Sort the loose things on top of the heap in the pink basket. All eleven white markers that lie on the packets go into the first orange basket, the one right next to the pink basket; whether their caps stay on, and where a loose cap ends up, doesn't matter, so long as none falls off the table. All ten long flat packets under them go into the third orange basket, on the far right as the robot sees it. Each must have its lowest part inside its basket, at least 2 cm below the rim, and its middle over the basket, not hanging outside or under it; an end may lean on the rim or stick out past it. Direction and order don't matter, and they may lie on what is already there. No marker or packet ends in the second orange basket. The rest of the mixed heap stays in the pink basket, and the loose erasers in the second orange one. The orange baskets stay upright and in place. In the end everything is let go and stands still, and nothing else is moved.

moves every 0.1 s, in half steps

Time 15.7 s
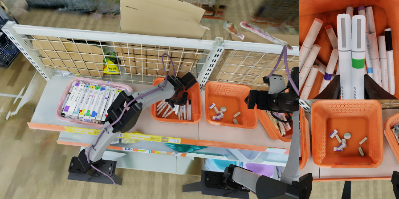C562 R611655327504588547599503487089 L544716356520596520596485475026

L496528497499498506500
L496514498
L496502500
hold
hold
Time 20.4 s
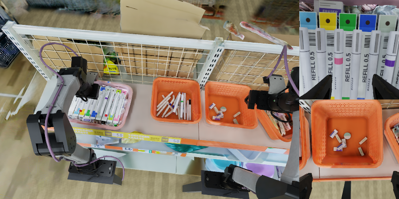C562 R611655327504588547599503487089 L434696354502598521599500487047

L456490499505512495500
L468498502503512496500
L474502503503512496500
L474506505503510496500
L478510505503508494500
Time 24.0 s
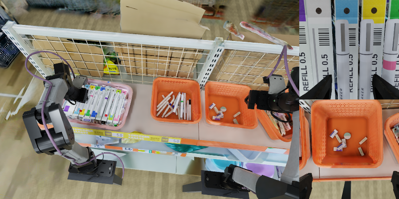C562 R611655327504588547599503487089 L421705355505597524598499481047

L501512494
L501512494
L501508494
L502504496498500500473
L502504496498500500473
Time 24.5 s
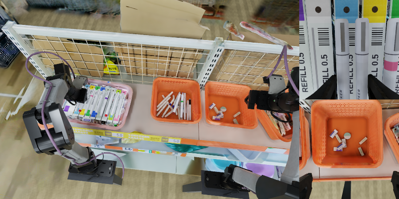C562 R611655327504588547599503487089 L421705355505597524598499481031

L501504494498500500485
L501504494498500500495
L503504494498500500495
L501504494498500500495
L501480494498500500505
L501456494
L502432496
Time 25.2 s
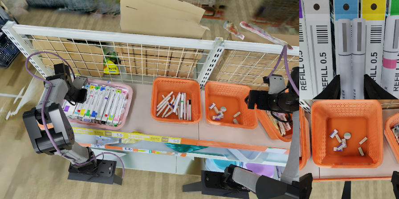C562 R611655327504588547599503487089 L421705354506597522598498481026

L500410502
L497420508
L498442504
L500462500
L498466504506500501500
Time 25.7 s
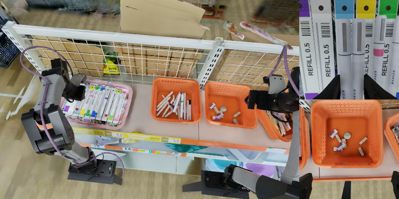C562 R611655327504588547599503487089 L421698353507598519598497481026

L497464510508500503500
L495464513510500503500
L495466513510500503500
L497476508508500503500
L498488504
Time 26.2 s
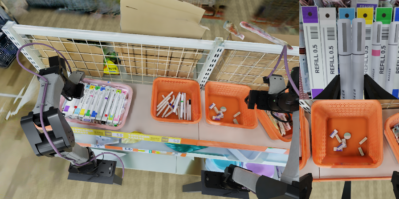C562 R611655327504588547599503487089 L421694354506597523598499481026

hold
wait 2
L531502502
L561502503498500498500
L579502501
L586504498498498496500
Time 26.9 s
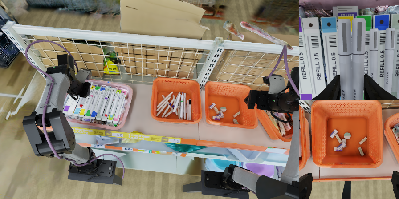C562 R611655327504588547599503487089 L430693356507597523597499477026

L582508492498492496500
L582512492496492497500
L584512492496490497500
L584510496498490496500
L582510496498490496500
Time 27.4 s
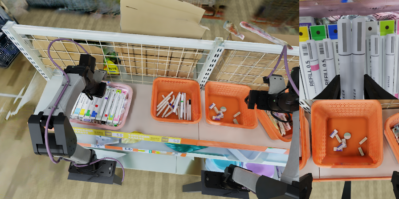C562 R611655327504588547599503487089 L448692355510597522597496475026

L581510500498490496500
L581510504500490496500
L582510508500490498500
L584510514500490498500
L587510516500490498500
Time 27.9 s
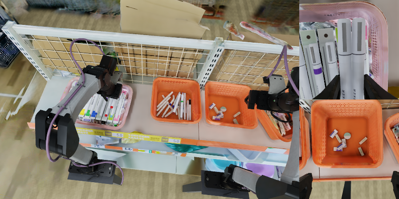C562 R611655327504588547599503487089 L467692353512597521596493474026

L585510516500488498500
L584510514500490498500
L585510516500490498500
L584510514500490498500
L586512514500490498500
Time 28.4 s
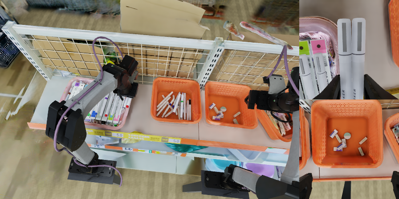C562 R611655327504588547599503487089 L485692354514597520596491474026

L586512512500490498500
L584514512500492500500
L584514510500492500500
L584516510498492500500
L584516508498492500500
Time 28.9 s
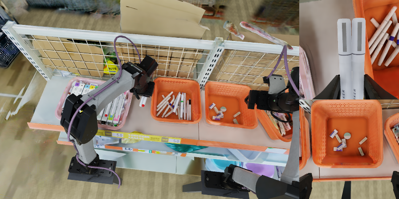C562 R611655327504588547599503487089 L504691355518596521596488473026

L583518506496492502500
L581520502496492502500
L581522502496492502500
L579524501495492505500
L579524503495494505500
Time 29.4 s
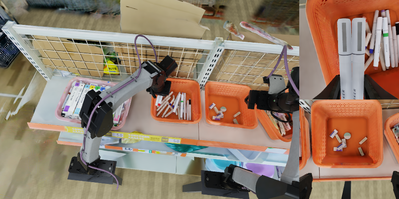C562 R611655327504588547599503487089 L523691356521596521595485473026

L579526501495494505500
L574540497495494505500
L570552496495494507500
L560574497495494509500
L554588497497494508500
